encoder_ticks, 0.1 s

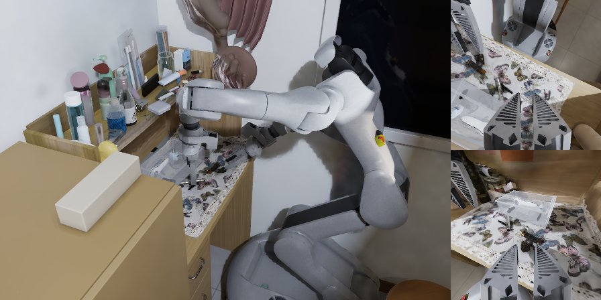R joints -89 0 -16 -151 -29 -63 25, 395 -92 47, 70 26 -67, 34 -94 0, 44. L joints -62 40 130 -109 -7 -5 -61, 451 131 109, 0 0 -100, -40 91 0, 32. Camera -124 1236 1090, 31 -77 -56, -93 -37 0
1040,2052,1867,334,1723,1332,2330,44,1340,2503,3527,813,1971,1991,1354,32

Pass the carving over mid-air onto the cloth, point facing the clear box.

1053,2059,1875,370,1731,1352,2327,46,1340,2503,3527,813,1971,1991,1354,33
